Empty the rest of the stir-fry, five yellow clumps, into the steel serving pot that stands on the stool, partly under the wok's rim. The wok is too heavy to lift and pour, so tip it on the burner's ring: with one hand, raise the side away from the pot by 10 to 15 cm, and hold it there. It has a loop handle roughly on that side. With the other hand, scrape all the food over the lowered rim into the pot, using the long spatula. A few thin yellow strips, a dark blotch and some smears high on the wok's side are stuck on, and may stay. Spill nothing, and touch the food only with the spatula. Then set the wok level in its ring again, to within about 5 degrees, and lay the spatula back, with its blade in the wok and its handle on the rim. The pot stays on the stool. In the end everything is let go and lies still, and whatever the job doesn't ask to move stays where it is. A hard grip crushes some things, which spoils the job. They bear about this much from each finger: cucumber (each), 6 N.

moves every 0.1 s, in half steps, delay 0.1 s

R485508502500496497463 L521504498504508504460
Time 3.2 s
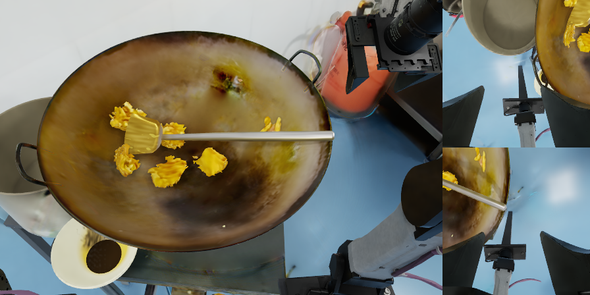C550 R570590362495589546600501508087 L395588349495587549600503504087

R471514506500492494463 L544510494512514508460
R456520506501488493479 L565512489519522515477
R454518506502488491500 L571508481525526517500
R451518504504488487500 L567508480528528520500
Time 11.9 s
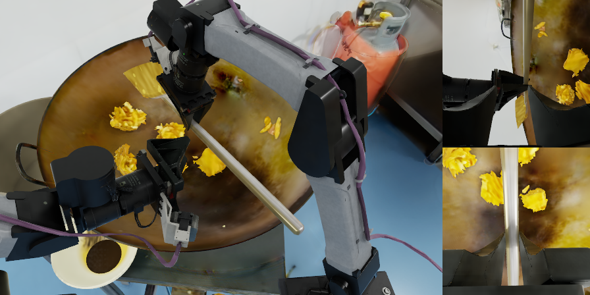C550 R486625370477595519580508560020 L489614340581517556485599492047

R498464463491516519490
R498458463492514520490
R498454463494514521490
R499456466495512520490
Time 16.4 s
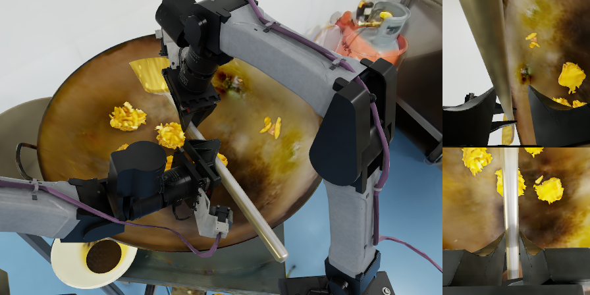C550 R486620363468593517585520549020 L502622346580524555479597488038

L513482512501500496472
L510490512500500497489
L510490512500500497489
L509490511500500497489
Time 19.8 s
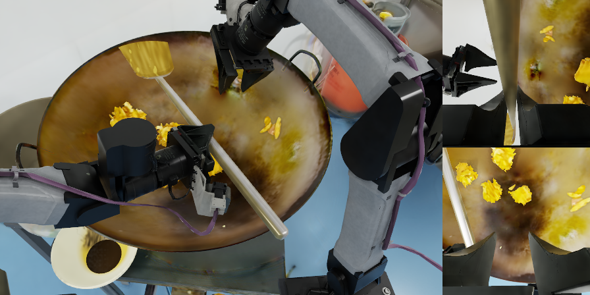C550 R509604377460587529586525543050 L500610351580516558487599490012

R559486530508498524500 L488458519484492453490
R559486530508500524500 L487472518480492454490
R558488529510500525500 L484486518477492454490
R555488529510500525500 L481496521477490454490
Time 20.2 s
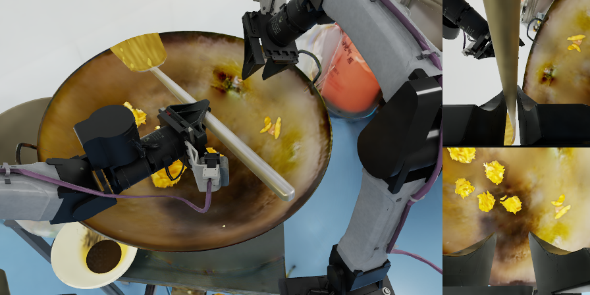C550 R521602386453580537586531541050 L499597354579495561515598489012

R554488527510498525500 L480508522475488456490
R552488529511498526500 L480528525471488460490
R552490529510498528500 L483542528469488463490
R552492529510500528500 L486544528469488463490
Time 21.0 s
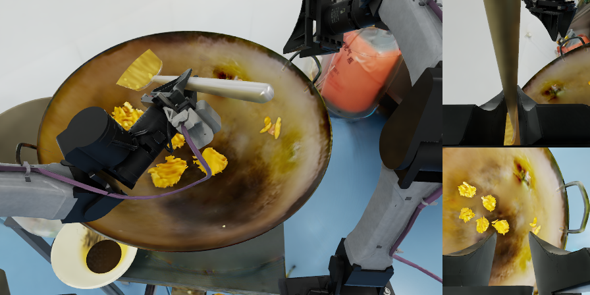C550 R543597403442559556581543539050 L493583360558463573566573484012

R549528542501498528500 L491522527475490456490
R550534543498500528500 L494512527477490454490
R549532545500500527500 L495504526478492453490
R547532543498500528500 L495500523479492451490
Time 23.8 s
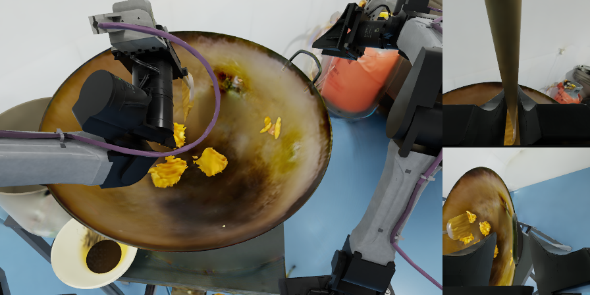C550 R564609425432534565569560540050 L478570375492461592598480501012

L506498500
hold
hold
hold
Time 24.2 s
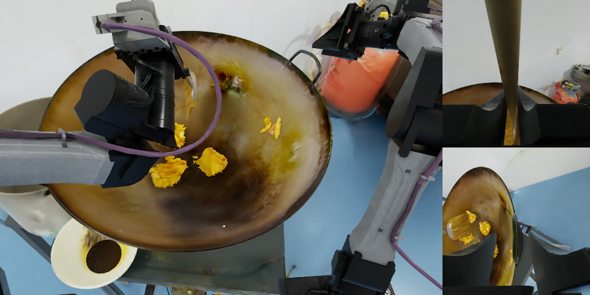C550 R564609425432534565569560540050 L480569375493461592598481499012

R487512505
R476522508
R465532511
R460532514
R458528513
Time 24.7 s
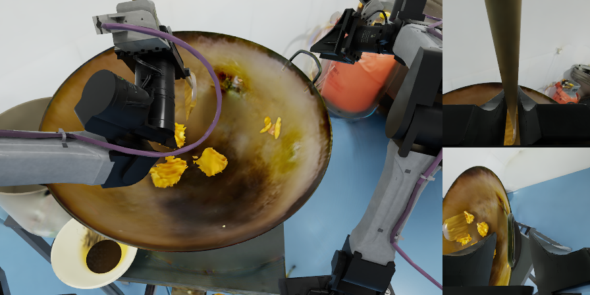C550 R563613426433534566569560540050 L480569375493461592598481499012

R465524511
R475520510
R479516511
R482510508499502499460
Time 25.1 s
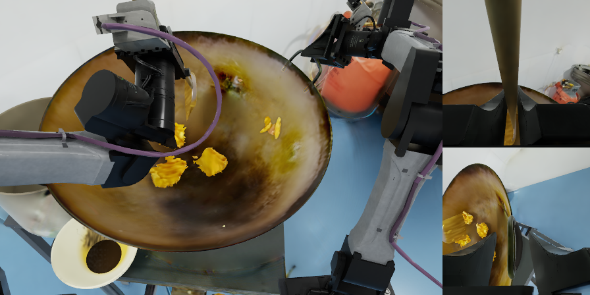C550 R559617427432534565569560540050 L480569375493461592598481499012

R486506506499502499460
R487502505500502497467
R489502506500502497489
R490504507501502496493
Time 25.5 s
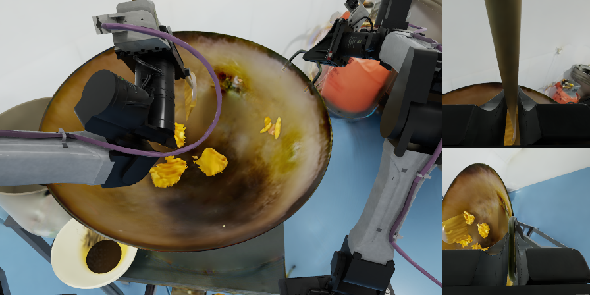C550 R558617427431534565568562540008 L480569375493461592598481499012

R490504507501502496493
R492504506501502496493
R489492506503502497493
R486484506506500497493
R480468507510498498493
R476452505514496499493
R473438505517494499493
R468426506520492499493
R469426507520492499493
R471426506520492499493
R471426506520494499493
R471426506520492499493
R471426506520492499493
R471426506520492499493
R471426506520492499493
R471426506520492499493
R470414503523492499493
R472400498525490499493
R473388494528490499493
R474376493531488499493
R474376493531488499493
R474376493531488499493
R473376491533488500493
R474376493533488500493
R473378491530488500493
R473378491531488499493
R474378493531488499493
R474378493530488500493
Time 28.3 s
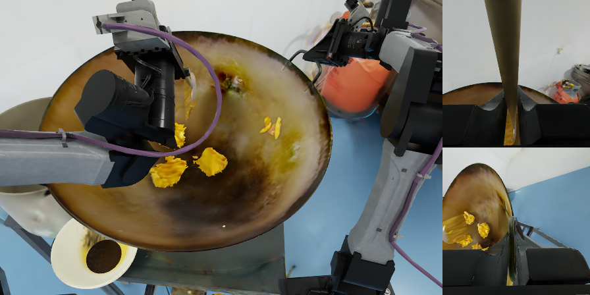C550 R558617427432534565568562540008 L479569375493461592598481499012

R476382491530488500493
R476380491531488501493
R476380491531488501493
R471384487530488500493
R467388486528486502493
R465390485528486502493
R465390485528486502493
R468390484528486502493
R468390484528486502493
R465390485528486502493
R465390485528486502493
R468390484528486502493
R468390484528486502493
R465390485528486502493
R467396483526486502493
R467402480523486502493
R465406479521488503493
R465412476519488503493
R465412476519486503493
R465412476520486505493
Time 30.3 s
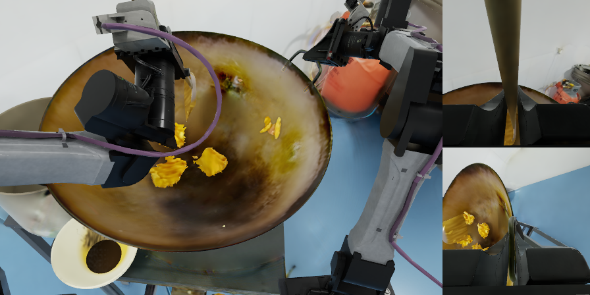C550 R558617427432534565568562539008 L479569375493461592598481499012

R465412476520486505493
R465412476520486505493
R465412476520486505493
R465412476520486505493
R465412476520486505493
R465412476520486505493
R457388479526482505493
R450362481531478507493
R450364481531478507493
R450364481531478507493
R450364481531478507493
R451364479531480507493
R450364481531478507493
R451364479531478507493
R451364479531480507493
R450364481531478507493
R451364479531478507493
R451364479531478507493
R450364481531478507493
R450364481531478507493
R451364479531478507493
R500500500500500500493
hold
R497494500
R497494500
R490466493508496500493
R485438486516494501493
R481416482518492501493
R476394476524492500493
R478394477524492500493
R478396477524490500493
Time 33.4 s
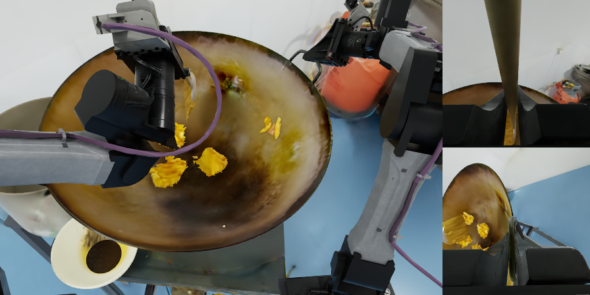C550 R558617427433535565569561538007 L479569375493461592598481499012

R478396477524490503493
R476396476526490502493
R476396476524490503493
R476396476524490503493
R478398477523488502493
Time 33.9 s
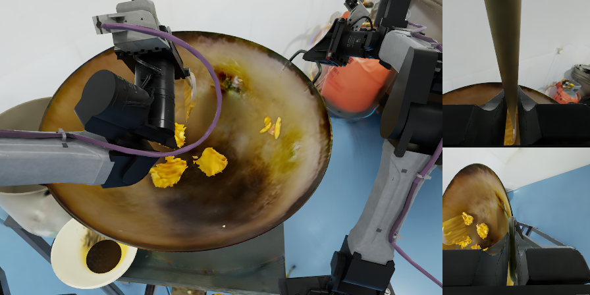C550 R558617427433535566570561538007 L479569375493461592598481499012

R478400477523488502493
R479404478521488503493
R481410477520488505493
R485422478517488505493
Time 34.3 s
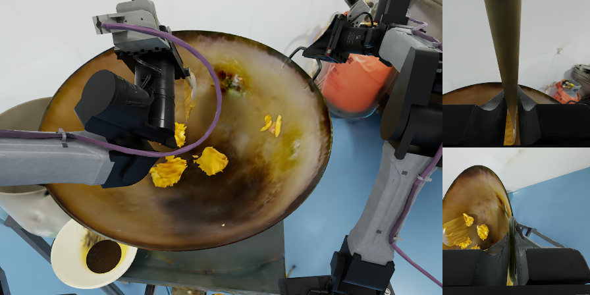C550 R557613426434534567570559539008 L479569375493461592598481499012

R489440482514488505493
R495462490510490504492
R498478496509492502492
R500484497507492501491
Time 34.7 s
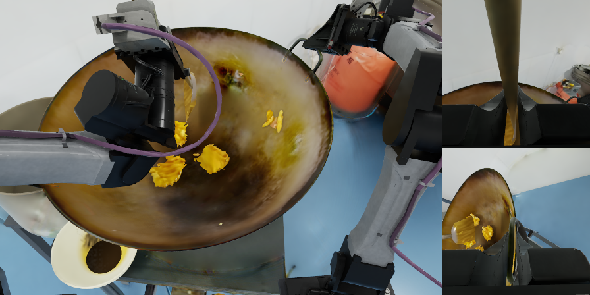C550 R555607424432531567569558543009 L479569375493461592598481499012

R497484497506492503491
R494484497506492503491
R491480495507492501491
R488476495507492498491
R483468492507494495491
R480460492507494493491
R478454491507498490491
R474450490507500487491
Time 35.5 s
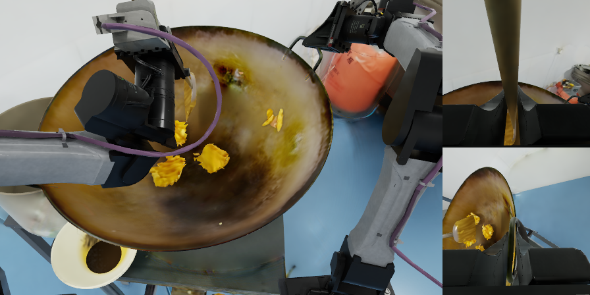C550 R554604424432532566569557545009 L479569375493461592598481499012

R470450489505500486491
R468456490504502484491
R467462492504502484491
R467468492502504483491
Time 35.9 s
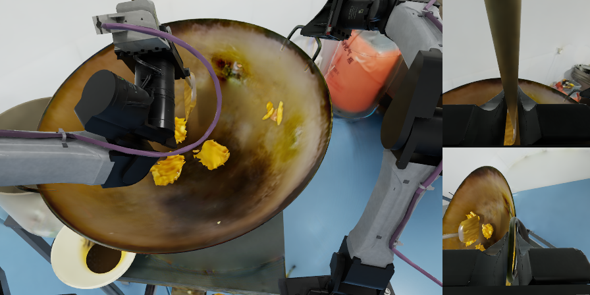C550 R551596422433534566572551546009 L479569375493461592598481499012

R464472492502504483491
R461472492502502483491
R460472490502500486492
R460474488502500486492
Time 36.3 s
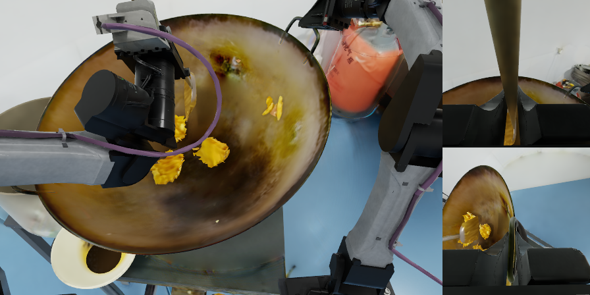C550 R548591421438538568577545545009 L479569375493461592598481499012

R461478489502498489492
R461482489501498490492
R463486490501496493492
R466488490501496493492
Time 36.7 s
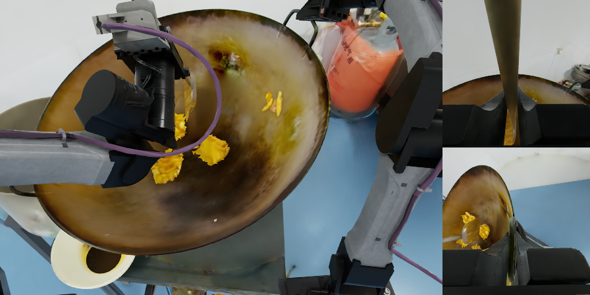C550 R546586420440540569579541545008 L479569375493461592598481499012

R468494490500496494492
R470498491500496494492
R473502494
R473504494
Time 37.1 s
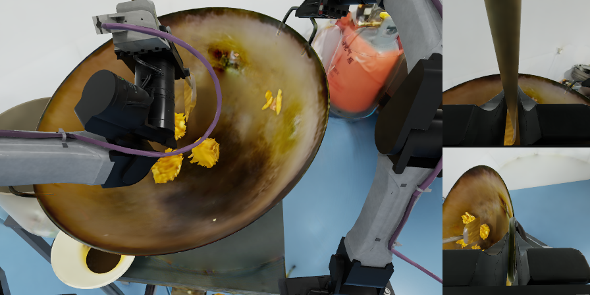C550 R545585420441541570580539545008 L479569375493461592598481499012

R473504494
R473506494
R474506495
R474506495
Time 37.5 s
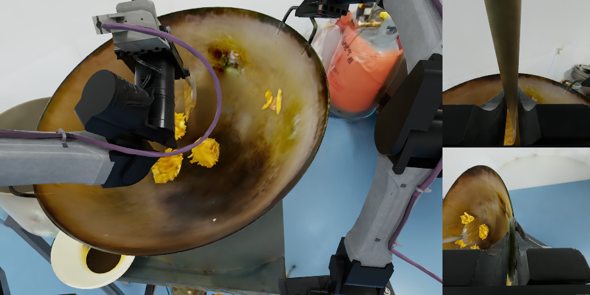C550 R545584420442541570581538545008 L479569375493461592598481499012

R474506495499494499493
R476506494499494499493
R476506494499494499493 L517510511499498504490
R474506495499494499493 L535520521496496507490
R477508495497494500493 L554528536493492513490
R477508495497494500493 L560526538494488516490
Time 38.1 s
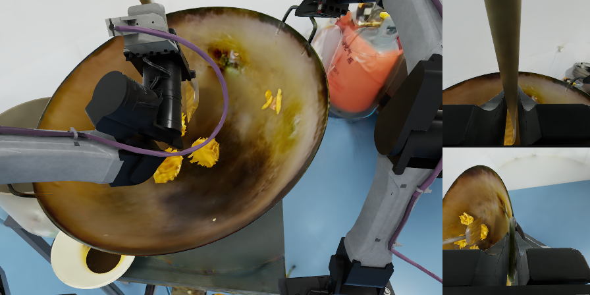C550 R544584420442541571581537545008 L483573378493462592599484500012

R477508495497494500493 L560526538494486516490
R477508495497494500493 L558530537494486516490
R477508495497494500493 L540534531493490510490
R477508495497494500493 L522538526496492504490
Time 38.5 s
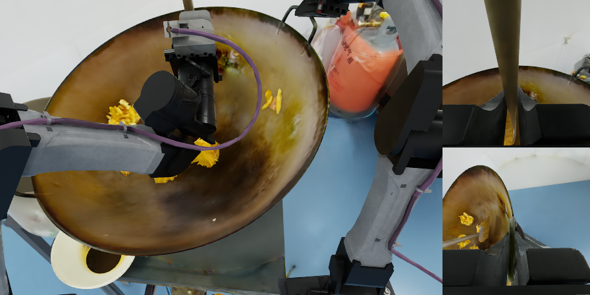C550 R544584420442541571581537545008 L494580385492464593600493506012

R477508495497494500493 L508528512497496506490
R477508495497494500493 L502518504498500511490
R477508495497494500493 L496514496497504519490
R477508495497494500493 L494522492494508527490
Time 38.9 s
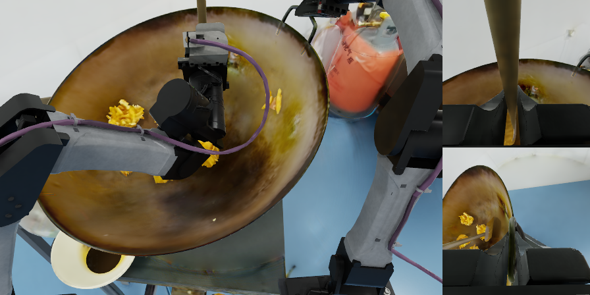C550 R544584420442541571581537545008 L496586387493466594600498507012

R477508495497494500493 L489528485492510536490
R477508495499494501493 L478534485489506539490
R477508495497494503493 L470540489486502542490
R476508494497494503493 L463540490486498544490
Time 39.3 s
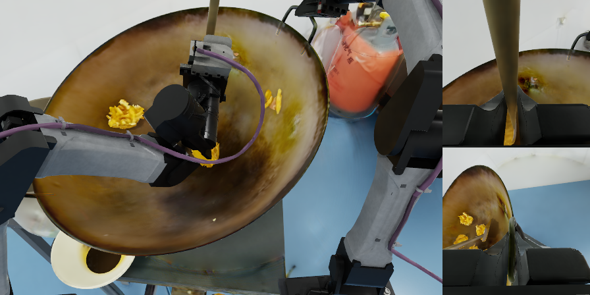C550 R544584420443541571582537545008 L498590384507469595599514497012

R477508495497494503493 L455538496488490543490
R477508495497494503493 L445538504488482543490
R477508495497494503493 L438536508486476544490
R476508494497494503493 L428536510486472547490
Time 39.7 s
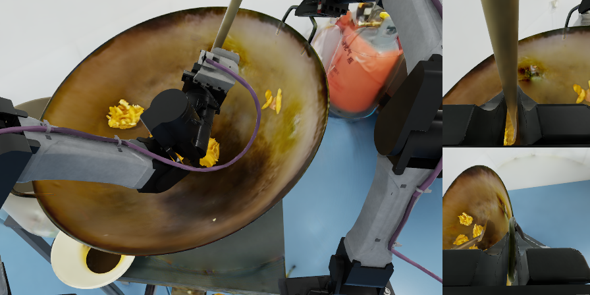C550 R544584420443541571582537545008 L498596382517475595595531491012

R477510495497494503493 L420536511488470549490
R477510495497494503493 L417530508491470549490
R477510495496492502493 L413526507491470549490
R479510494497492503493 L411518505494472548490
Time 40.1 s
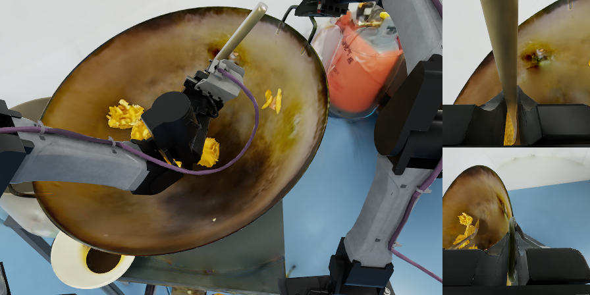C550 R544584420443541571582536545008 L494603382518483597586550493012

R477510495497492503493 L408512503495474547490
R479510494497492503493 L408508503495474547490
R479510494497494503493 L404500501495474547490
R479510494494494503493 L400492503495474547490
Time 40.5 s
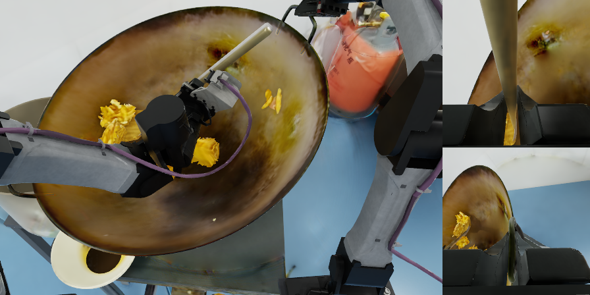C550 R544584420443541571582536545008 L489607382518490598576565493012

R480512495494494503493 L392474502496476543490
R483514495494494503493 L390460502497476538490
R483514495494494503493 L390444502499478531490
R483514495494494503493 L397434500501482525490
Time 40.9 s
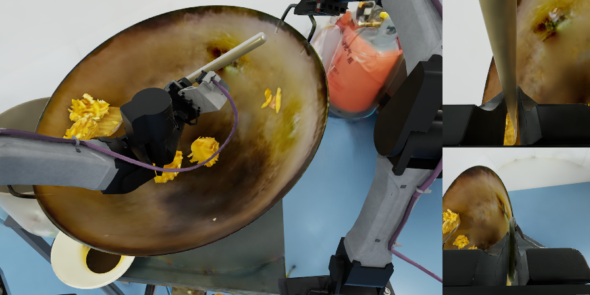C550 R544583420443541571582536545008 L479607382516498599564576491012

R483514495494494503493 L408412500503484508490
R483514495494494503493 L408398505503484497490
R483514495494494503493 L400380517503480479490
R483516495494494503493 L392356529505474462490
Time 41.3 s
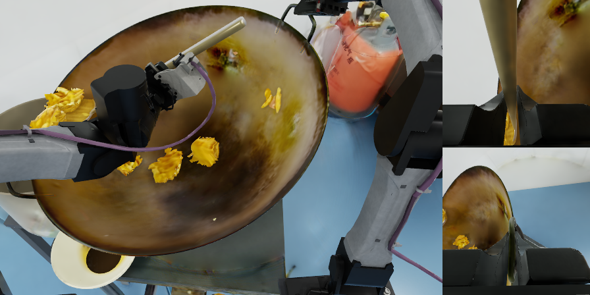C550 R544583420443541571582536545008 L468600383513504599561578489012

R483514495494494503493 L405374524511474467490
R483516495494494503493 L393374522511470464490
R483514495494494503493 L389382520506472464490
R483516495494494503493 L372370524505470453490
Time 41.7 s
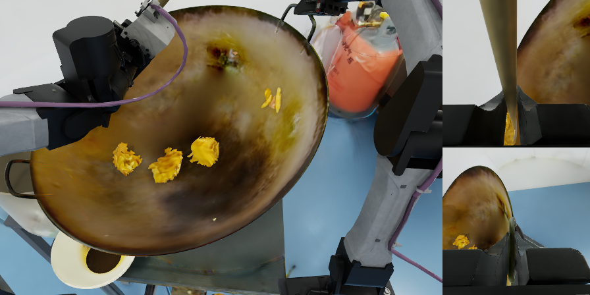C550 R544583420443541571582536545008 L457587388507505600575566491012

R483516495494494503493 L390390513510472463490
R484516494494494503493 L383390509511470464490
R483516495494494503493 L379390511506470464490
R483516495494494503493 L362374514505468456490
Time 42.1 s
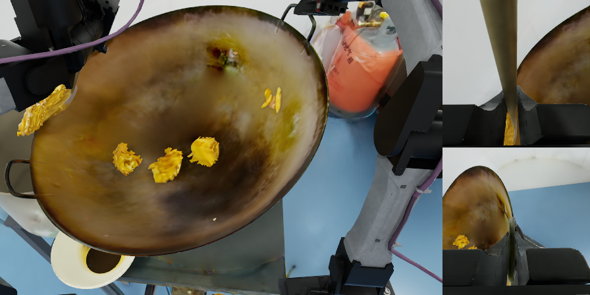C550 R544583420443541571582536545008 L445575393500508600588548496012

R484516494494494503493 L390394508510472466490
R484516494494494503493 L415396509511478467490
R483516495494494503493 L431404510504486466490
R483516495494494503493 L450424511504490471490
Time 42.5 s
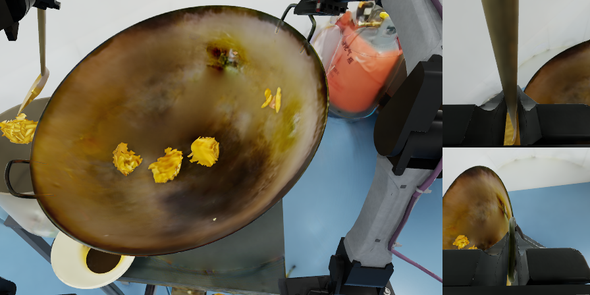C550 R544583420443541571582536545008 L427559396488510599594534508012

R484516494494494503493 L466444504510490480490
R484516494494494503493 L489470498508496488490
R483516495494494503493 L494486497504496493490
R483516495494494503493 L491488498504494496490
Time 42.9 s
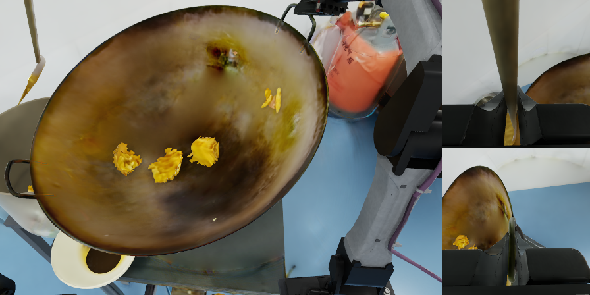C550 R544583420443541571582536545008 L423552397486509599596526511012

R484516494494494503493 L488486495504494496490
R484516494494494503493 L488486495503494497490
R484516494494494503493 L490486496503494497490
R483516495494494503493 L491490498503494500490
